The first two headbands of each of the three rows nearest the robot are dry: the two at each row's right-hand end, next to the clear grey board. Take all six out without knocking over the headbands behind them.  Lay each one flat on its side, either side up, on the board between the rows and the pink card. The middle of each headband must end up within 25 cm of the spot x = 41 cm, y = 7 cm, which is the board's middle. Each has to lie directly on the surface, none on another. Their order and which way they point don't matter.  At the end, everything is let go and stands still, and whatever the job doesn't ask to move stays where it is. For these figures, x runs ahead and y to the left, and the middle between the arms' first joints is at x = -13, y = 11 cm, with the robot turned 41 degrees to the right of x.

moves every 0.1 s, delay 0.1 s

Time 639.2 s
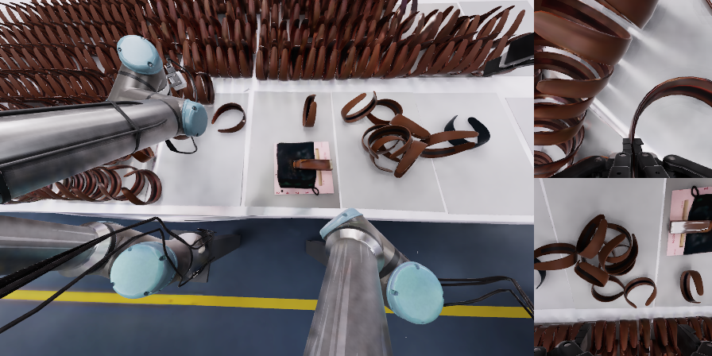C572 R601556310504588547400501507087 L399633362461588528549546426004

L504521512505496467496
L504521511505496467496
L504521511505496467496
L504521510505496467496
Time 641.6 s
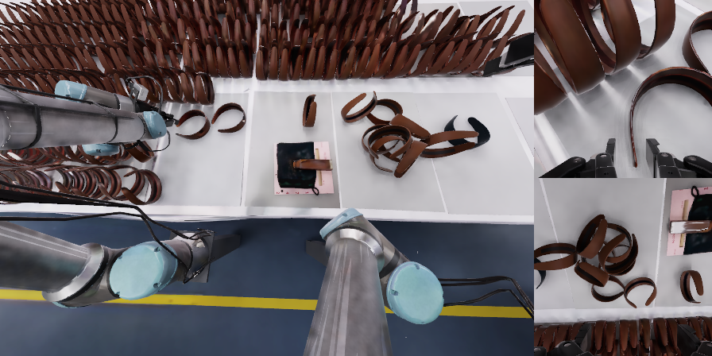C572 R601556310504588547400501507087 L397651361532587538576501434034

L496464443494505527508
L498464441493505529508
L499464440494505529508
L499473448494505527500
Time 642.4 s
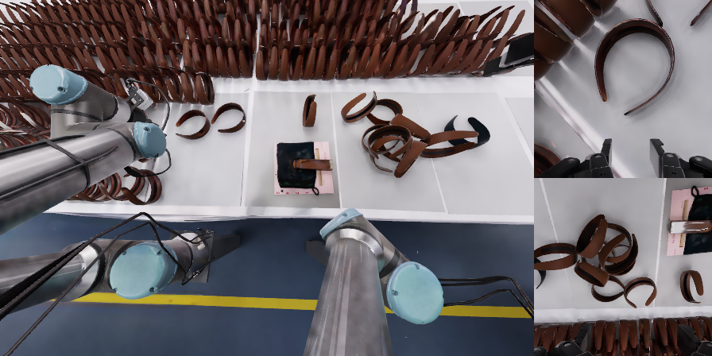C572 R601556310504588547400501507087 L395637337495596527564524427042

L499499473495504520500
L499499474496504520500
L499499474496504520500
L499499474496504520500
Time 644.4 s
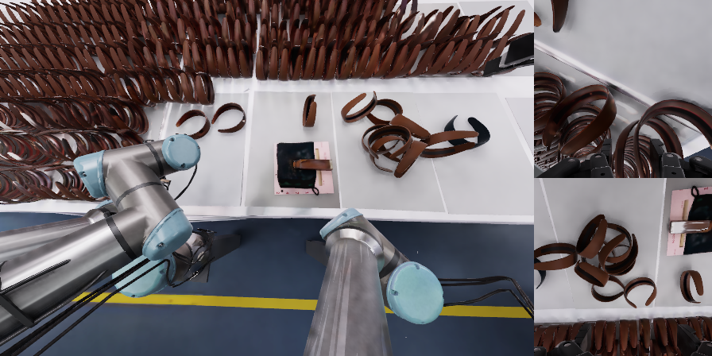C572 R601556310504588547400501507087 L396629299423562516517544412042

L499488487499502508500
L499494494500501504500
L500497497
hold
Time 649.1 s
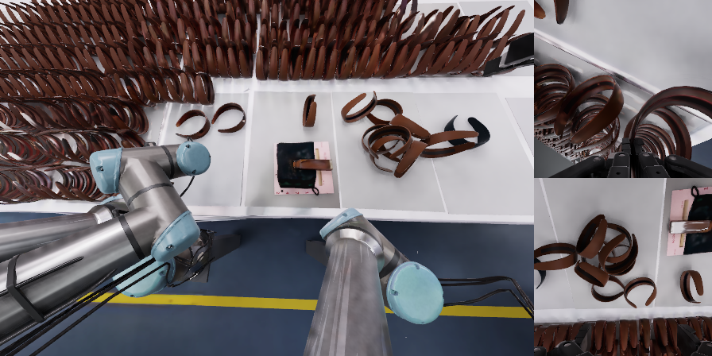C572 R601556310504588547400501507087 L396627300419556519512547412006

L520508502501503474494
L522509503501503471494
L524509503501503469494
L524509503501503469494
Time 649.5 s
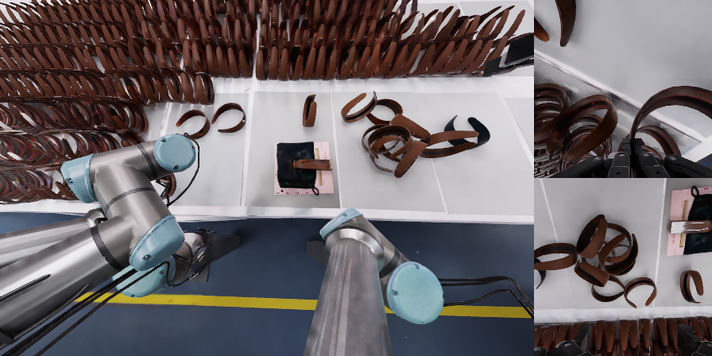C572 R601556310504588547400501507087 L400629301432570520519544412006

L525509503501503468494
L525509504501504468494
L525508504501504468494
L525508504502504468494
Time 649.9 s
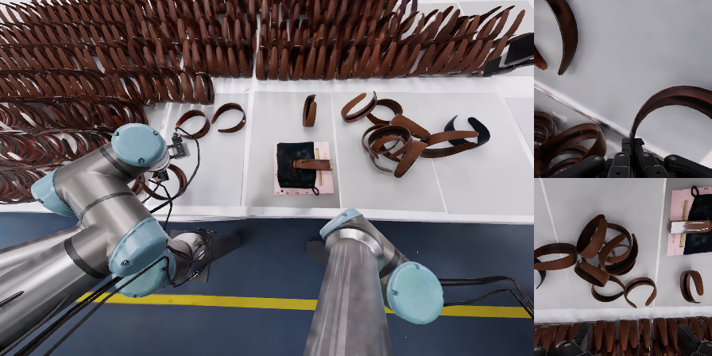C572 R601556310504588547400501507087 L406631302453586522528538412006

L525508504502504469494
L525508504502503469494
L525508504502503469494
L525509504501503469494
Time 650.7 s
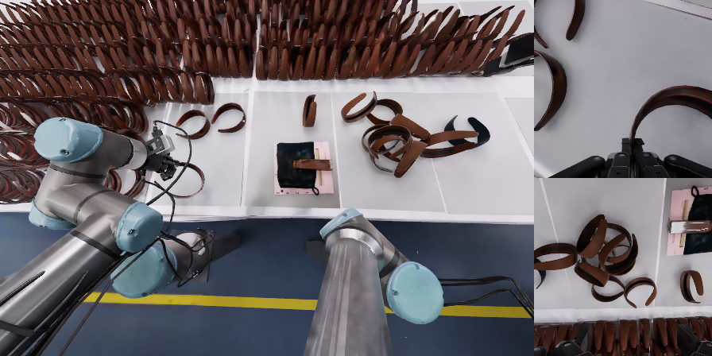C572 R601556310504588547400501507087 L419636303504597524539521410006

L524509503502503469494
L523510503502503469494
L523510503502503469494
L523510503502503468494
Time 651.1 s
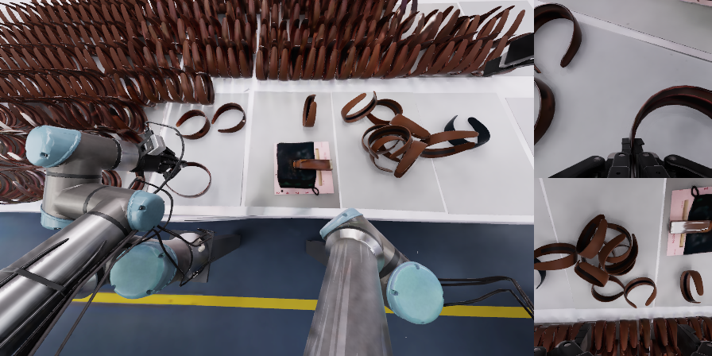C572 R601556310504588547400501507087 L425638304530592525541511410006

L523510503501503468494
L522511502501502474494
L521511502501502481494
L521512502501501487494
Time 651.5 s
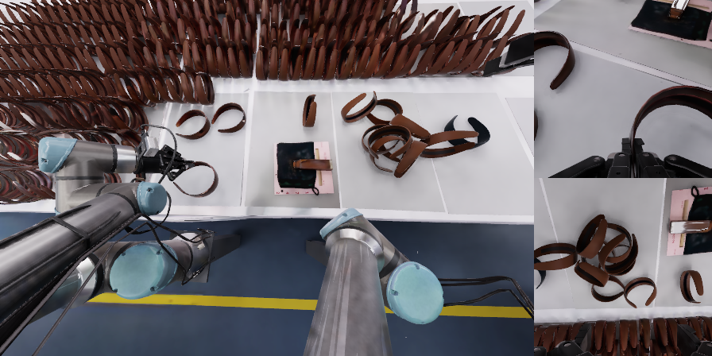C572 R601556310504588547400501507087 L430641305553581525541501409006

L519511502501501492494
L519512501500500495494
L519512501500500497494
L520513501
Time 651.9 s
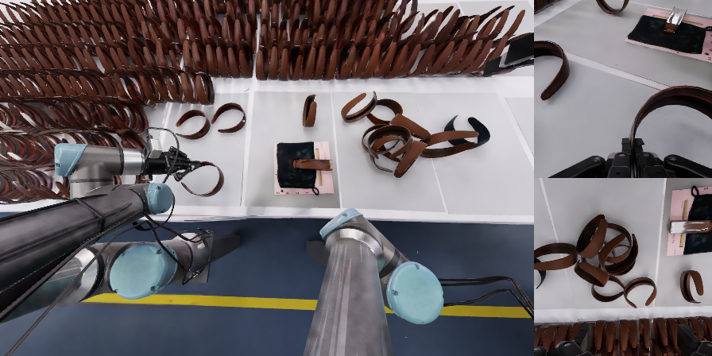C572 R601556310504588547400501507087 L435643306560576525540499408006

L520513501
L520514502
L519515502
L519516502
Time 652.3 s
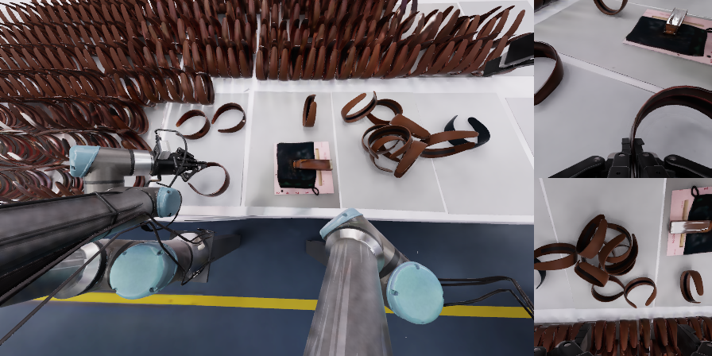C572 R601556310504588547400501507087 L440647306561575525540498408006

L519516502
L516518501
L514519501
L512521500
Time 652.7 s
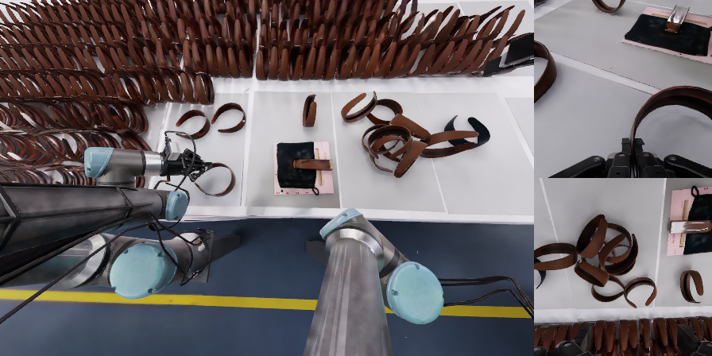C572 R601556310504588547400501507087 L444650307561575525540498408006

L509518500
L506515499
L504511499
L501507499500500500528
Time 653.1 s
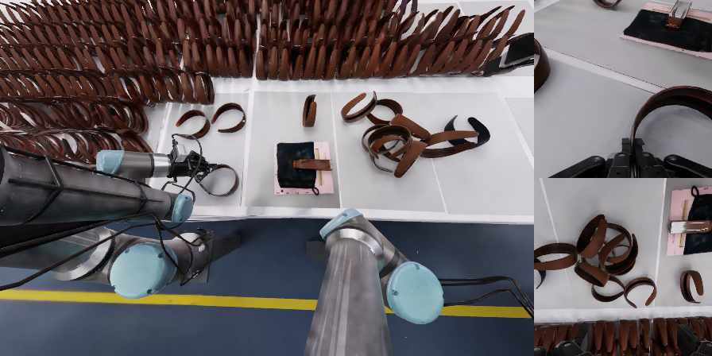C572 R601556310504588547400501507087 L447655307561575525540498408006

L500504499500500500528
L493497496500500500528
L486492493500500500528
L473482488497501503519
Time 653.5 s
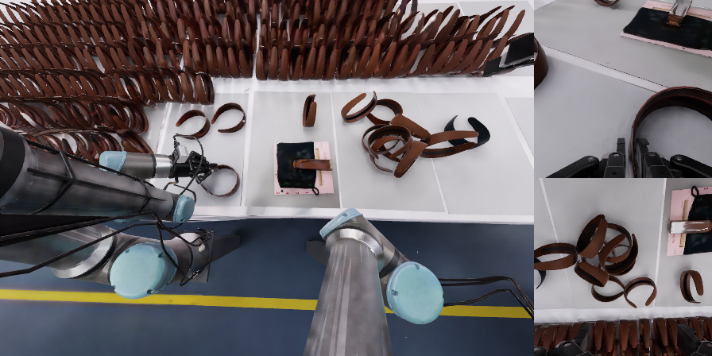C572 R601556310504588547400501507087 L447656307561575525540498408023

L462474484494502506500
L457471490489503512500
L456470497485503517500
L457470504482504520508
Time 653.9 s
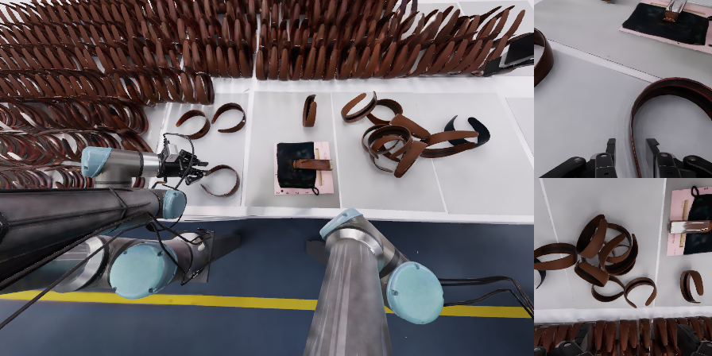C572 R601556310504588547400501507087 L439651305557579521539496408034

L458470508481504522508
L463477509480505523508
L467483509479505524508
L471489508479505524500
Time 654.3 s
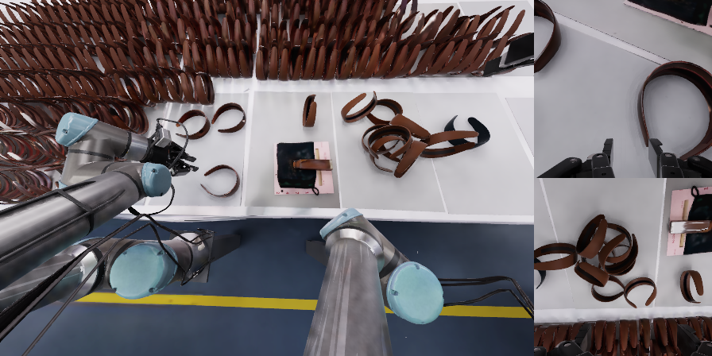C572 R601556310504588547400501507087 L429645307543590506538488408041

L473494508479505524500
L474496508479505524500
L474498508479505524500
L475498508478505524500
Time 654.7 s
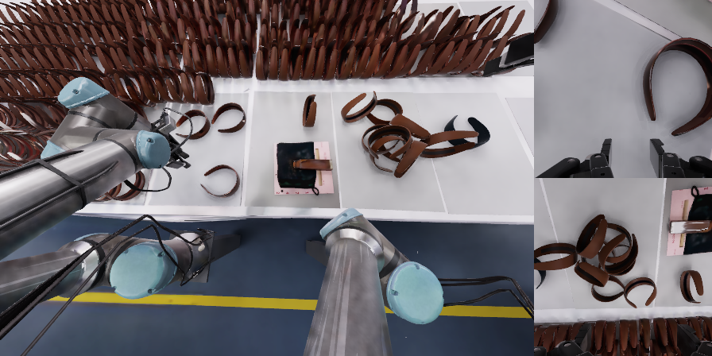C572 R601556310504588547400501507087 L423643309524596488537479410042

L475499508478505524500
L475499509478505524500
L475499509479505525500
L475498509479505525500
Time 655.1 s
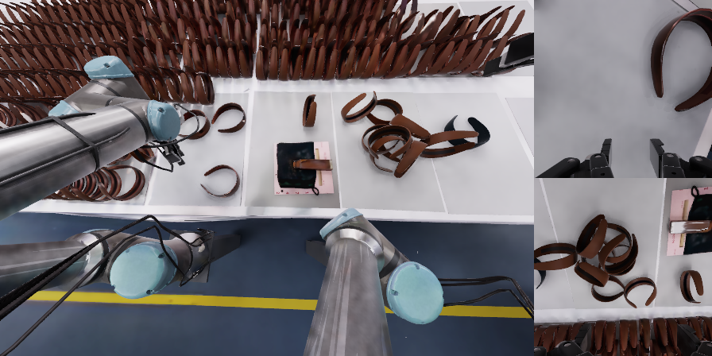C572 R601556310504588547400501507087 L417643311504595469539470413042

L476498509479505525500
L468489513479505524500
L461480517479505524500
L454471521478505524500
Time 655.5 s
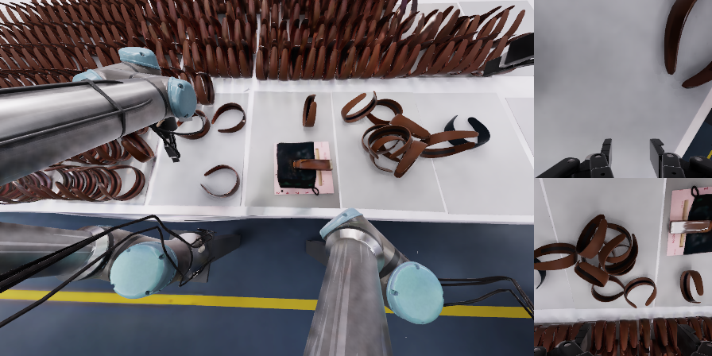C572 R601556310504588547400501507087 L410642313484587453542463417042

L449466523478505524500
L446462524478505524500
L445461525478505524500
L445460525479505524500
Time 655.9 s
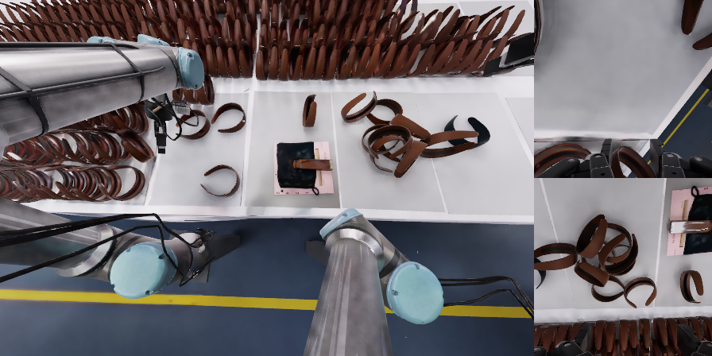C572 R601556310504588547400501507087 L399635318465572440547458423042

L445460525479505524500
L455467521482504520500
L465475516486504516500
L477484511490502510500
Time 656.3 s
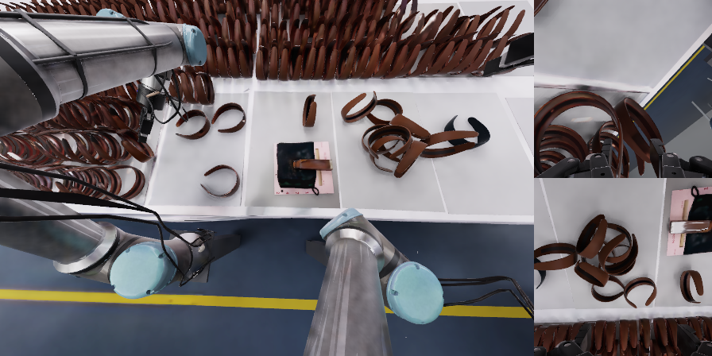C572 R601556310504588547400501507087 L386626324451552431553454428042

L486491506494502506500
L492495503497501503500
L496498501
L498499500
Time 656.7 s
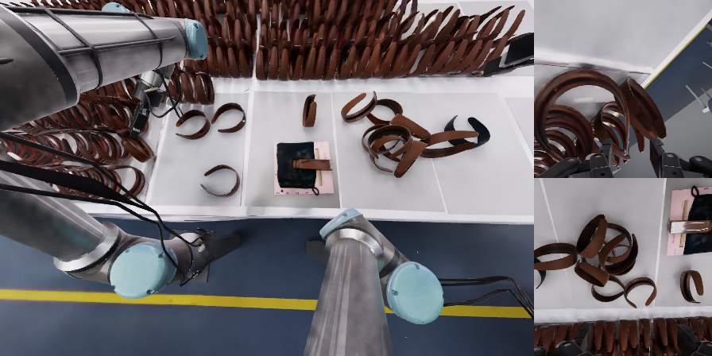C572 R601556310504588547400501507087 L382623326446545428554453430042

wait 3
L497504496
L494507492
L492511489499500499500
L490513486
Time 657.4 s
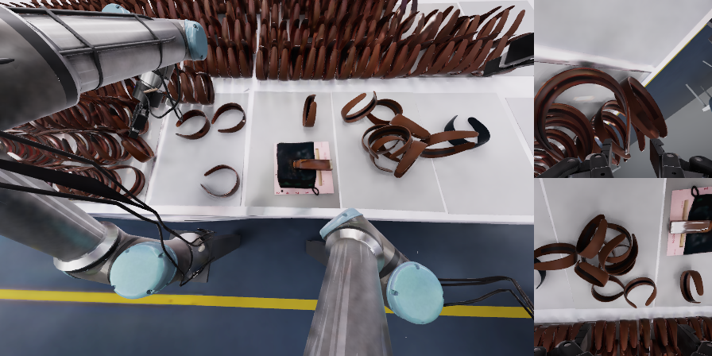C572 R601556310504588547400501507087 L381623325446544428554453430042

L491513486
L491513485
L491513484
L491514484
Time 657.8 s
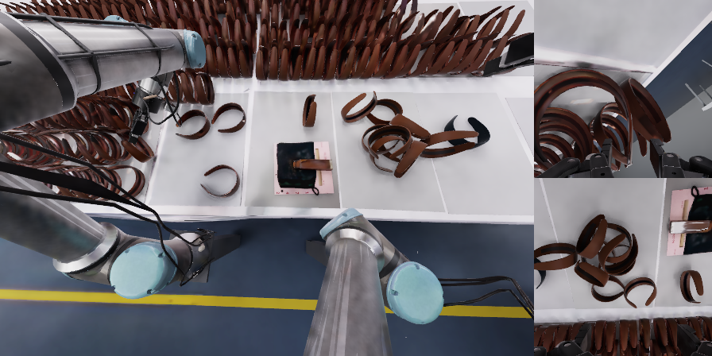C572 R601556310504588547400501507087 L379627322446544428554452431042

L492513485
L492513485500501500488
L492513484500501500488
L493512485500501500488
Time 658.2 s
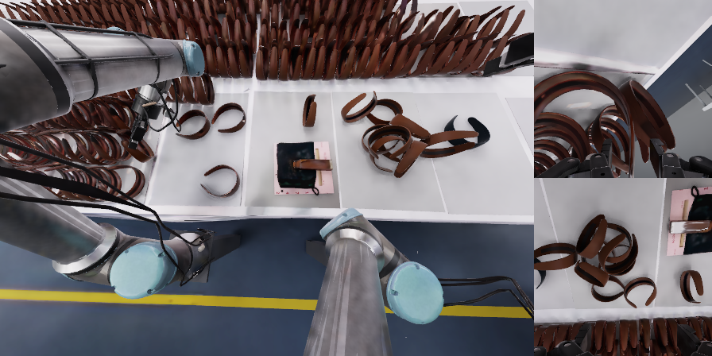C572 R601556310504588547400501507087 L377630319446544428554452431042

L494510487
L495508489500500500480
L497505492500500499470
L499503495500500499470
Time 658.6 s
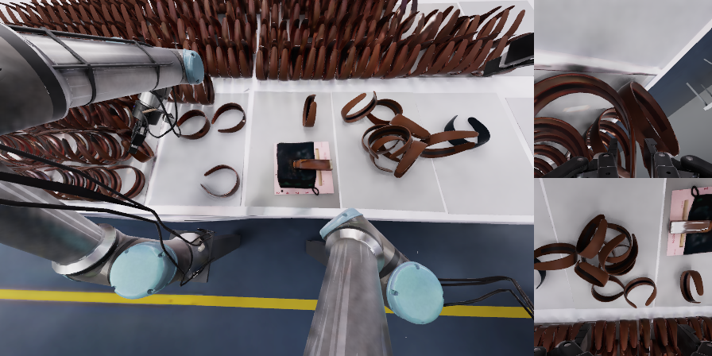C572 R601556310504588547400501507087 L375633315446543428554452430030

L500501497500500499470
L501500498500500500481
L507496497501500500494
L512492496501500500495
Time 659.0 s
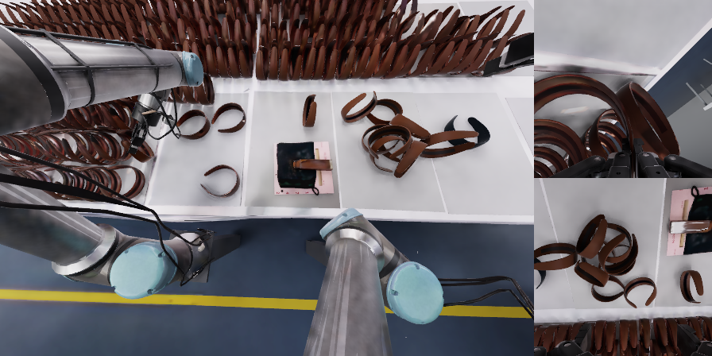C572 R601556310504588547400501507087 L375633314446543428554452431005

L523484492501500500495
L531477489
L532476489
L530477489
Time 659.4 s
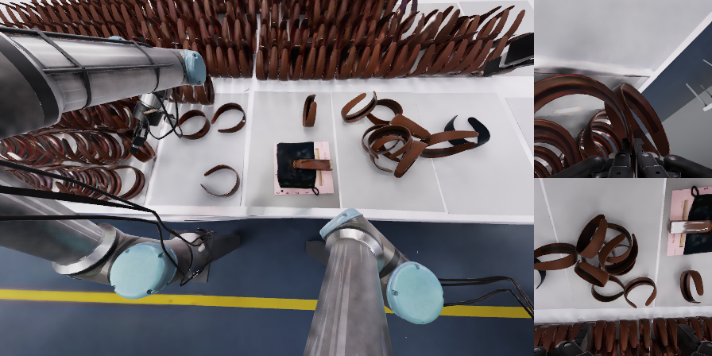C572 R601556310504588547400501507087 L379630313446544428554452430005

L523483491
L517488493
L511492496
L507495497
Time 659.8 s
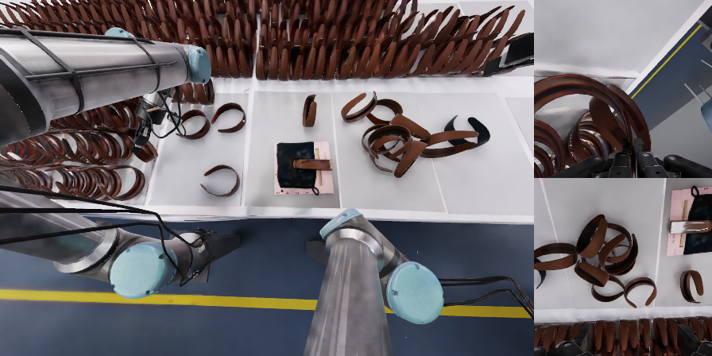C572 R601556310504588547400501507087 L385626311446544428554452430005

L504497499
L502499499
hold
hold
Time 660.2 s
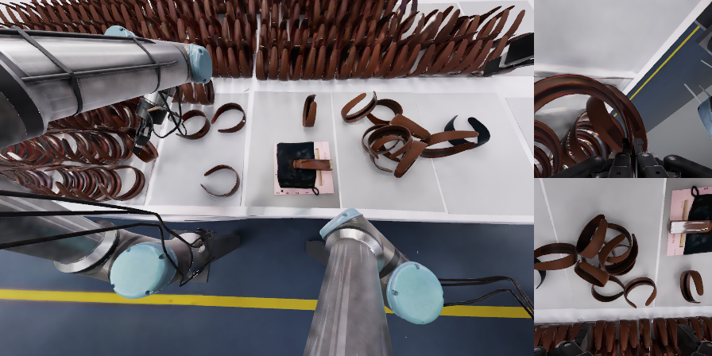C572 R601556310504588547400501507087 L386625311446544428554452430005

hold
L505500500500502495495
L508500501501504491495
L514501503501507484495
L518502504502510479495
L521502505502512476495
L523502505503513474495
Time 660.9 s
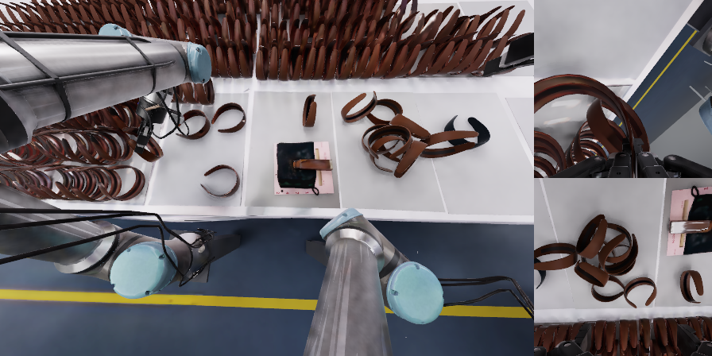C572 R601556310504588547400501507087 L389625311448551431545448427005

L524502505503513473495
L525502505503513472495
L525502505503514472495
L525503505503514472495
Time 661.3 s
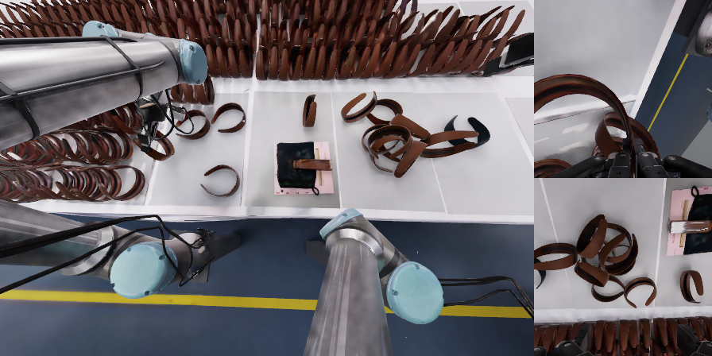C572 R601556310504588547400501507087 L395626312454563438524442422005

L525503505503514472495
L525503505503514472495
L525503505503514472495
L525504505503514472495
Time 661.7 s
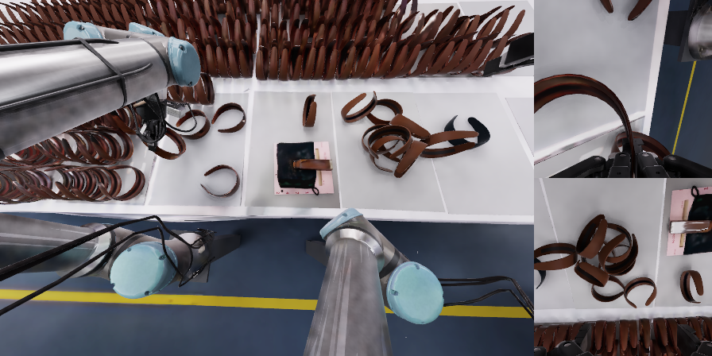C572 R601556310504588547400501507087 L401626313463575445501441419005

L525505505503514471495
L525505505503513471495
L524506505503513471495
L524507505503513472495
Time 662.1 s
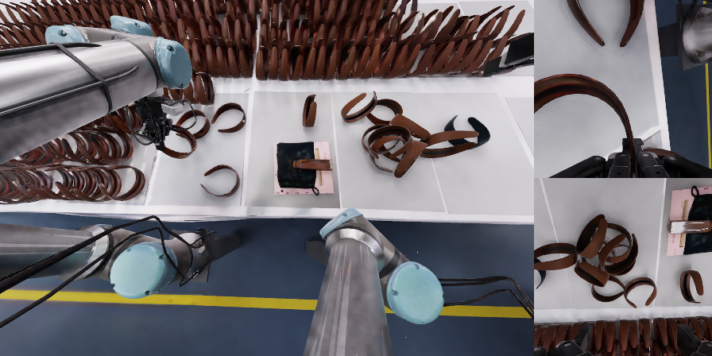C572 R601556310504588547400501507087 L407627314476583450478445419005

L524507505503514472495
L524508505503514472495
L524509505503514472495
L524509505503513472495
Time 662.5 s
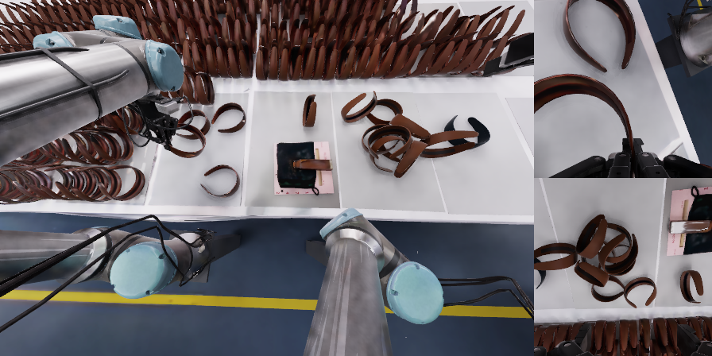C572 R601556310504588547400501507087 L413629315491588454457455422005

L523510505503513472495
L523511505503513472495
L522512504503513472495
L522513504503514471495
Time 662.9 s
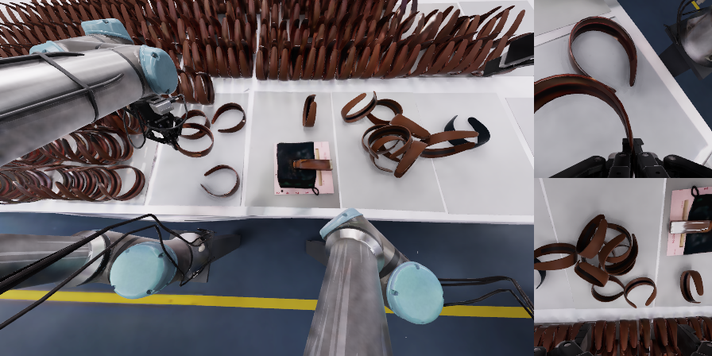C572 R601556310504588547400501507087 L419631317507590456440469426005

L522513504503514471495
L522513504503514471495
L521514504503512475495
L520514504502510479495
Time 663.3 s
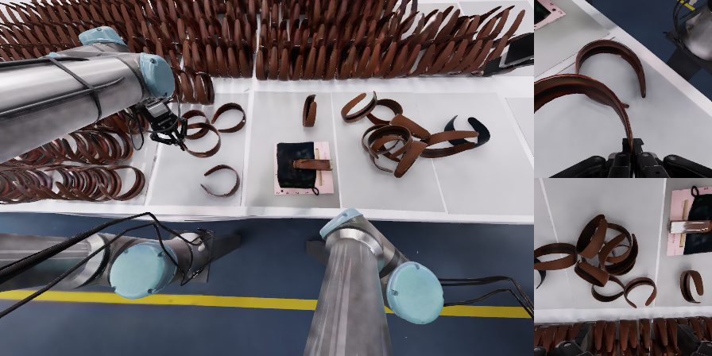C572 R601556310504588547400501507087 L425634317524587457426487434005

L520515504502508483495
L519515503501505488495
L519516503501503492495
L518517503500502496495
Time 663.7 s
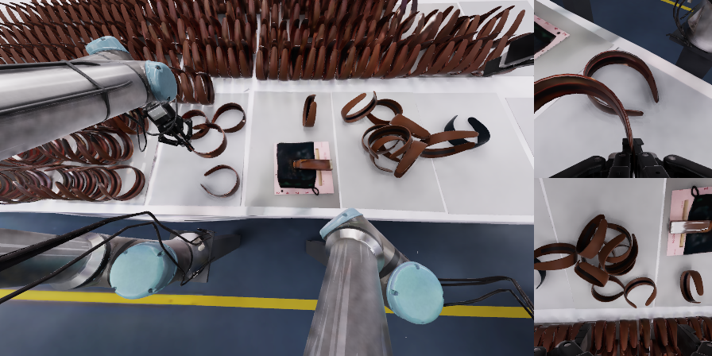C572 R601556310504588547400501507087 L429637318534583456421500439005

L519517503
L518518503
L517519503
L517519503
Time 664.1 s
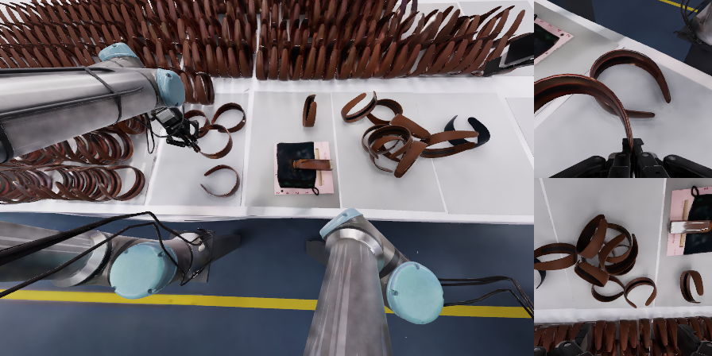C572 R601556310504588547400501507087 L434641319535583456420502440005

L516519503
L514521502
L512522502
L510523502
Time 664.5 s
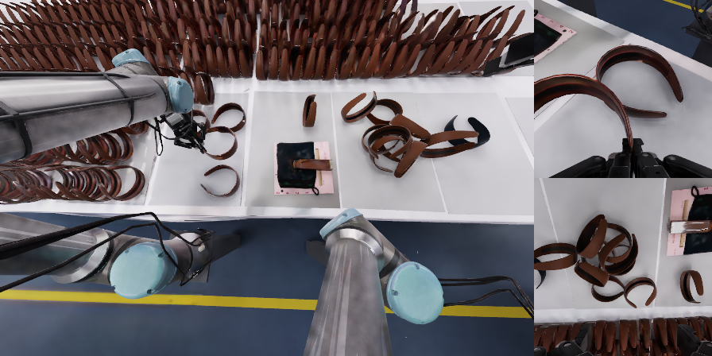C572 R601556310504588547400501507087 L438645320535583456420502440005

L509524502
L506524501
L504525501
L502526500
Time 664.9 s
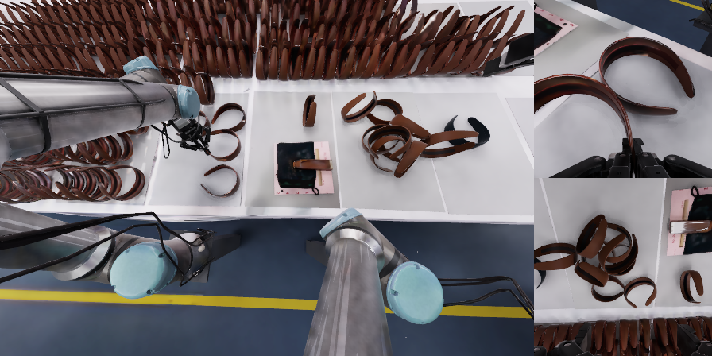C572 R601556310504588547400501507087 L440651320535583456420502440005

L501523500
L500518500
L500514500
L499509500500500500529
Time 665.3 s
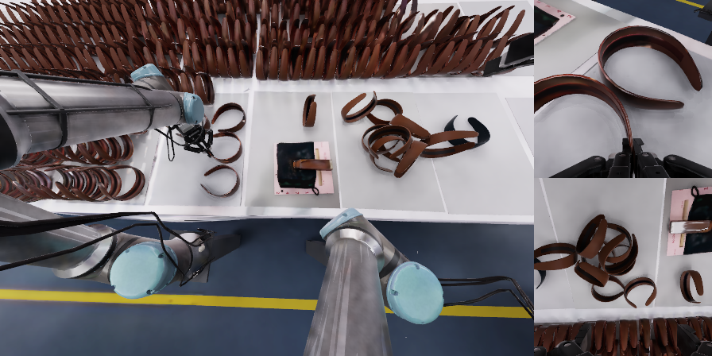C572 R601556310504588547400501507087 L440656320535583456420502440005

L499506500500500500529
L497499502500500500529
L495493505500500500529
L491483510501499503519
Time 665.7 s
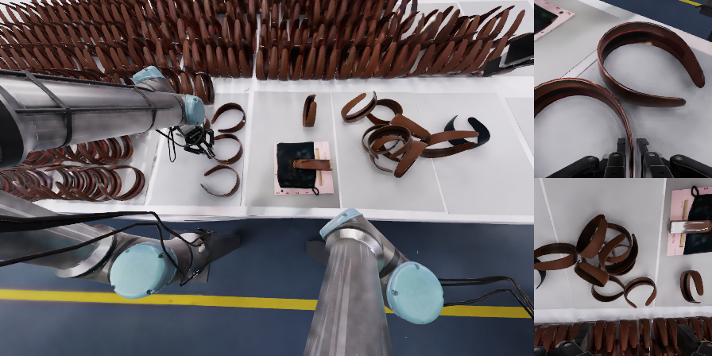C572 R601556310504588547400501507087 L440657320535583456420502440022

L487474515502499507500
L478469505504499514500
L470467494505498519500
L463466483506498523508
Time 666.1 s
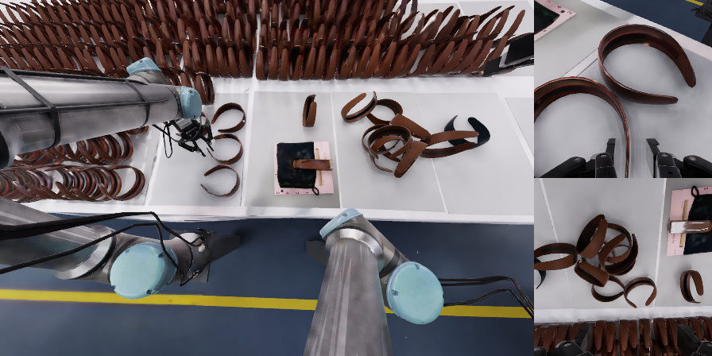C572 R601556310504588547400501507087 L437652323531585458420499440034

L458466475507498526508
L462475475507498525508
L466483477506498524508
L473491481506498521500
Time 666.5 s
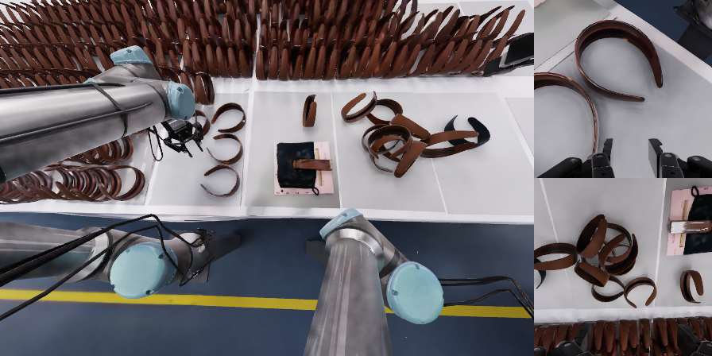C572 R601556310504588547400501507087 L429644318514592463423486438041

L476496484505498520500
L478498485505499520500
L479499487505499519500
L479499487505499519500
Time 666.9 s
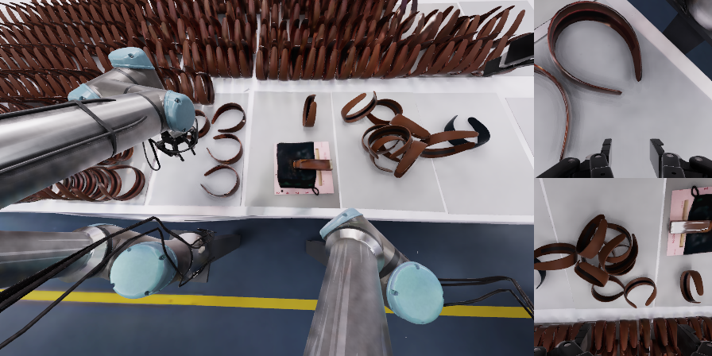C572 R601556310504588547400501507087 L423643313498594467427476436042

L479500486505499519500
L480500487505499518500
L480500486505498519500
L480500486505498519500
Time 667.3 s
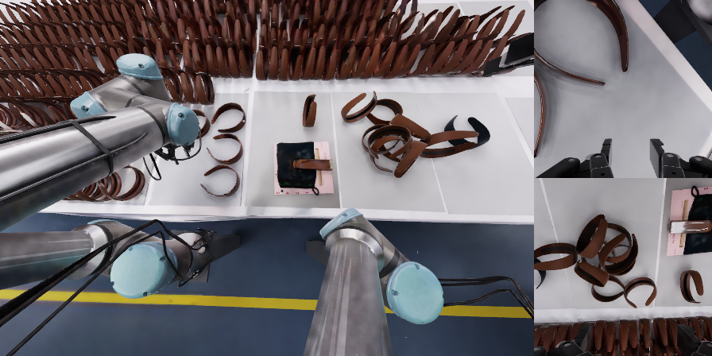C572 R601556310504588547400501507087 L418643310484594471432468434042

L481500487505498519500
L473490481506498521500
L465480475506499523500
L457471469507499525500
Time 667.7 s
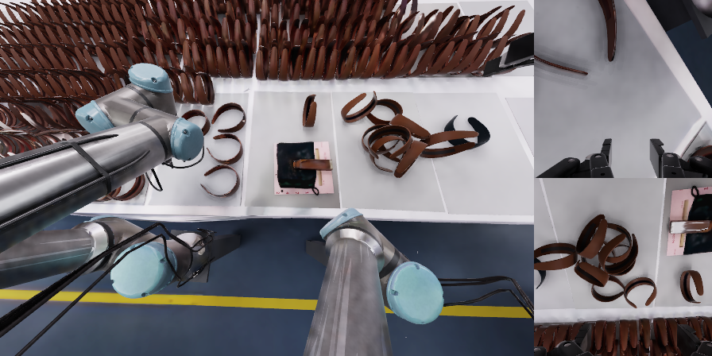C572 R601556310504588547400501507087 L413642306469591474439460432042

L452465466507498526500
L450462464507498527500
L449461463507498528500
L448460463507498528500
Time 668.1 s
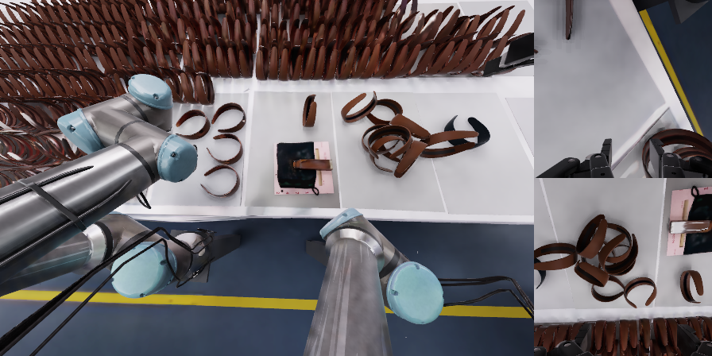C572 R601556310504588547400501507087 L402634298450584478449452429042

L448459462508498528500
L448459462508498528500
L448459462508499528500
L458466470506499523500
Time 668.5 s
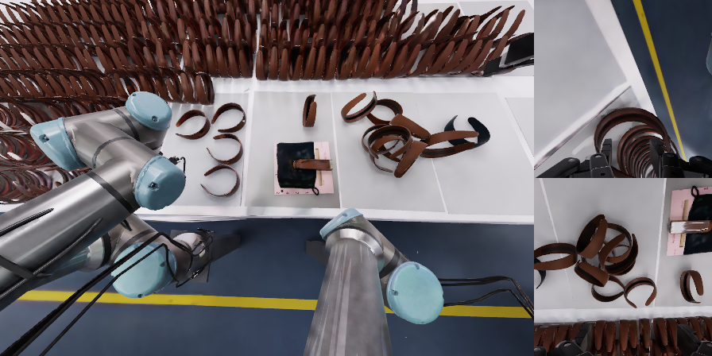C572 R601556310504588547400501507087 L390624289433572482463446425042

L468474477505499519500
L479483486503500512500
L488490492502500507500
L494495496501500504500
